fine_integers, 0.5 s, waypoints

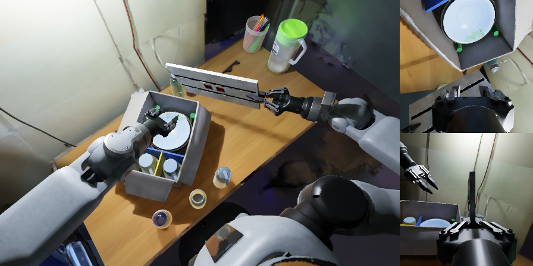R 346 -369 366, 88 42 -23, 47 -86 21, 10. L 469 -129 342, 34 -71 -61, 94 26 22, 43. Camera 147 11 963, 30 -25 -92, -63 -77 0
34601,-36917,36614,-22326,-7719,-18488,998,46902,-12870,34197,14666,17282,-4530,4299

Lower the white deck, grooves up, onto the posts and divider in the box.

37971,-34027,39866,-21109,-5351,-16631,0,46400,-13423,34246,13228,19418,-4603,4420
